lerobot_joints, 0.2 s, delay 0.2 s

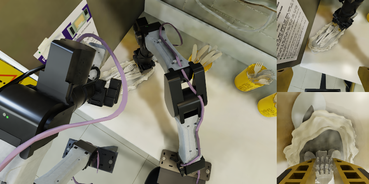R joints 35 133 109 -68 -10 83, 386 20 28, -11 14 -98, -85 -52 2, 23. L joints -9 64 90 -85 -6 -7, 215 133 315, 53 -8 -84, -17 -98 -2, 94. Camera 63 12 760, 28 1 -96, 9 -100 1
{"right_j1.pos": 35.4, "right_j2.pos": 132.9, "right_j3.pos": 108.8, "right_j4.pos": -68.1, "right_j5.pos": -9.8, "right_j6.pos": 83.3, "right_grip.pos": 24, "left_j1.pos": -9.0, "left_j2.pos": 64.0, "left_j3.pos": 90.4, "left_j4.pos": -84.6, "left_j5.pos": -6.1, "left_j6.pos": -7.5, "left_grip.pos": 100}

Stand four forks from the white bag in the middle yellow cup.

{"right_j1.pos": 35.4, "right_j2.pos": 133.0, "right_j3.pos": 110.0, "right_j4.pos": -69.0, "right_j5.pos": -9.9, "right_j6.pos": 83.1, "right_grip.pos": 17, "left_j1.pos": -9.0, "left_j2.pos": 64.0, "left_j3.pos": 90.4, "left_j4.pos": -84.6, "left_j5.pos": -6.1, "left_j6.pos": -7.5, "left_grip.pos": 100}
